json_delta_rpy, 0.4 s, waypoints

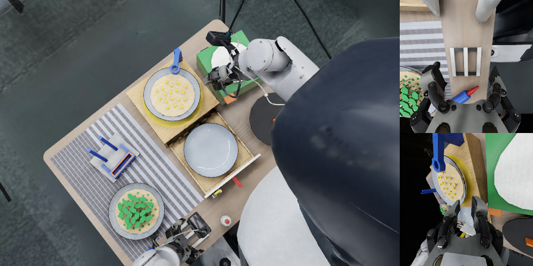R 431 -120 162, 40 43 -81, -32 -76 -56, 26. L 116 228 43, 0 -43 -90, -100 1 0, 101. Camera 176 135 1134, 15 -13 -98, -65 -76 0

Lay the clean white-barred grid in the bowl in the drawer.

{"right": {"rotation": {"roll": -0.1, "pitch": 0.0, "yaw": 0.0}}, "left": {"position": {"x": 1.0, "y": -6.4, "z": -31.7}, "rotation": {"roll": -0.2, "pitch": 0.1, "yaw": 0.1}}}
